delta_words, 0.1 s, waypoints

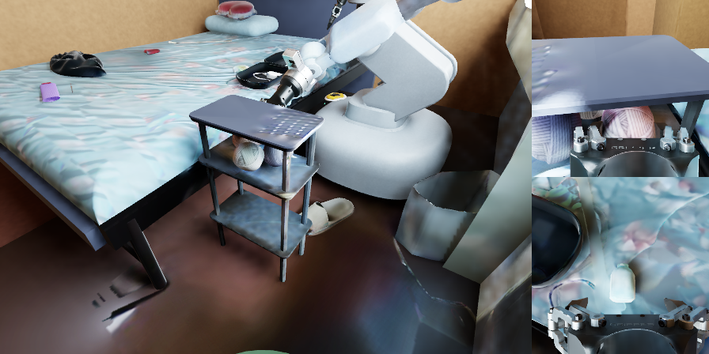R 324 258 1630, -40 91 8, 20 0 98, 103. L -47 361 660, -61 50 -61, -71 0 71, 65. Camera 407, -1 61 79, 100 2 0

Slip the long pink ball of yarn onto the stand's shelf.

R near 1 tipaway 0 open 1 L left 9 down 5 near 9 ccw 1 close 11
